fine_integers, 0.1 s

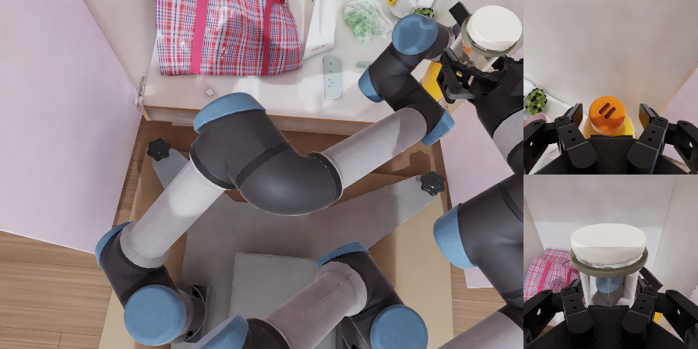R 426 -258 572, 93 15 -34, 16 -99 0, 61. L 672 -424 273, 36 -70 -62, -89 -46 0, 71. Camera 50 36 1042, 32 2 -95, 8 -100 0
42603,-25780,57213,-24928,-2053,-17432,6071,67169,-42356,27341,21218,-12872,10310,7149

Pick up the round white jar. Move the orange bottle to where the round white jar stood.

42603,-25786,57205,-24920,-2064,-17432,2066,66868,-41838,27897,21206,-12840,10330,7219
